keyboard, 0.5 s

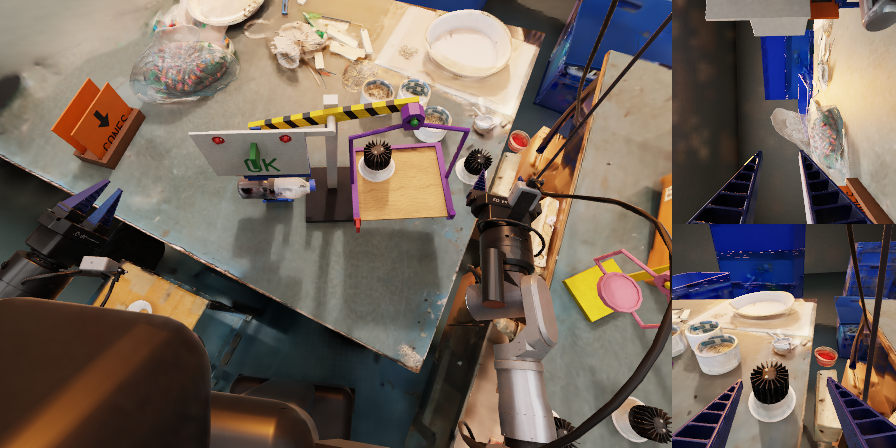R 362 633 346, 22 14 97, 98 1 -22, 77. L -410 543 269, 52 1 85, -1 100 -1, 36. Camera 762, 0 94 35, 100 0 0

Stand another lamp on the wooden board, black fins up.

R> a19 f55 w36 l1
